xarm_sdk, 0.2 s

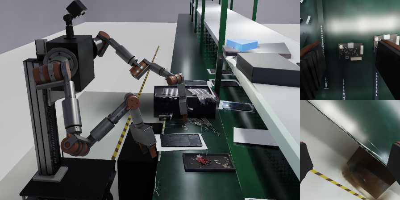R 461 -455 118, 30 -1 -95, 61 -76 20, 72. L 639 124 50, 16 0 -99, -3 -100 0, 47. Camera 603 -1778 872, -10 93 -34, 99 10 0
right.set_servo_cartesian([461.4, -455.3, 117.9, 167.9, -13.1, 41.4])
right.set_gripper_position(850)
left.set_servo_cartesian([639.1, 123.6, 50.4, -180.0, -8.9, -1.8])
left.set_gripper_position(557)

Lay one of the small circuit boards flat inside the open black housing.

right.set_servo_cartesian([462.5, -452.3, 119.0, 167.9, -13.2, 41.4])
left.set_servo_cartesian([639.2, 123.9, 29.3, -180.1, -8.9, -2.2])
left.set_gripper_position(518)
